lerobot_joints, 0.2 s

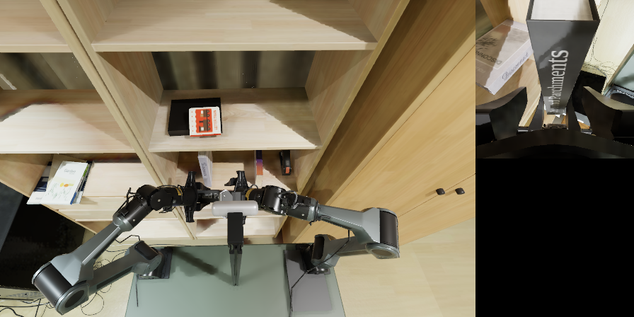R joints 70 73 -61 -15 43 -20, 159 16 230, 40 54 -74, -89 2 -46, 68. L joints -35 57 -43 -23 44 -104, 178 97 191, 34 -57 -75, -90 4 -44, 42. Camera -155 0 917, 56 -2 -83, -3 -100 1
{"right_j1.pos": 69.7, "right_j2.pos": 73.4, "right_j3.pos": -61.4, "right_j4.pos": -15.2, "right_j5.pos": 43.1, "right_j6.pos": -20.3, "right_grip.pos": 79, "left_j1.pos": -35.3, "left_j2.pos": 56.8, "left_j3.pos": -42.6, "left_j4.pos": -22.8, "left_j5.pos": 44.2, "left_j6.pos": -103.8, "left_grip.pos": 49}

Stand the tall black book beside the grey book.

{"right_j1.pos": 71.2, "right_j2.pos": 67.1, "right_j3.pos": -62.8, "right_j4.pos": -18.6, "right_j5.pos": 55.1, "right_j6.pos": -10.2, "right_grip.pos": 80, "left_j1.pos": -35.5, "left_j2.pos": 56.6, "left_j3.pos": -42.6, "left_j4.pos": -22.6, "left_j5.pos": 43.3, "left_j6.pos": -104.1, "left_grip.pos": 34}
